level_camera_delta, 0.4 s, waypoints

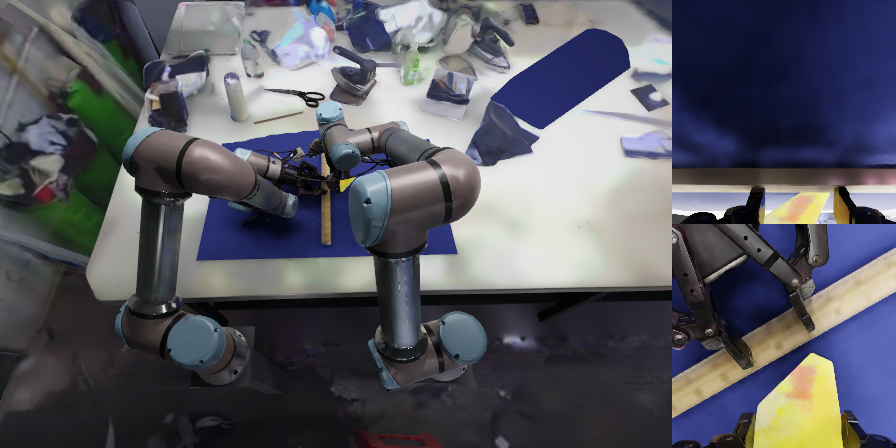R 5 996 710, 12 99 -7, 49 0 87, 63. L -60 1027 724, 87 49 1, -1 -1 100, 51. Camera 1057, -2 88 48, 100 2 0

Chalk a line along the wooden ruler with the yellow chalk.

R502501328494500490490 L499504500499500501499
